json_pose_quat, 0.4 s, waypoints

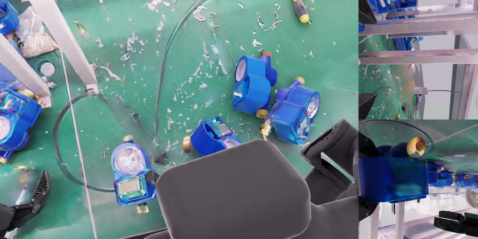R 201 93 125, 70 71 -8, 4 8 100, 57. L 295 337 237, 84 -53 -7, -54 -84 -1, 108. Camera 68 56 1176, 23 -6 -97, -24 -97 0
{"right": {"position": [0.201, 0.093, 0.125], "rotation": [0.268, 0.272, 0.683, 0.623], "gripper": 0.057}, "left": {"position": [0.295, 0.337, 0.237], "rotation": [0.186, 0.701, -0.208, 0.656], "gripper": 0.108}}

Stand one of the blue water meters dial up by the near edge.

{"right": {"position": [0.199, 0.087, 0.101], "rotation": [0.270, 0.275, 0.691, 0.612], "gripper": 0.016}}
